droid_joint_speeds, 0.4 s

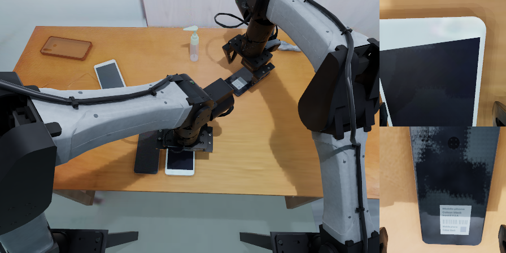R joints 16 145 137 -79 0 66, 482 -157 52, 6 3 -100, -76 -65 -6, 96. L joints -51 118 84 -57 -6 -49, 251 17 19, 8 7 -99, -3 -100 -8, 90. Camera 49 -1 554, 43 0 -90, 1 -100 0

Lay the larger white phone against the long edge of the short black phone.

[0.00, 0.00, 0.00, 0.00, 0.00, 0.00, 0.03, -0.09, 0.01, -0.01, -0.17, -0.22, -0.15, 0.05]
